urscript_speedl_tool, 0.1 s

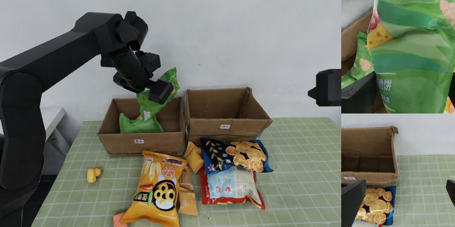R 348 206 277, 1 67 74, 100 -1 -1, 86. L -68 306 405, 26 90 34, 81 -2 -59, 63. Camera 570, -1 68 73, 100 2 0

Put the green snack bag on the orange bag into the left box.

speedl(in_tool([0.000, 0.000, 0.000, 0.00, 0.00, 0.00]), a=5) # right
rq_move(1) # right
speedl(in_tool([-0.017, -0.016, 0.108, -0.17, -0.10, -0.05]), a=5) # left
rq_move(76) # left
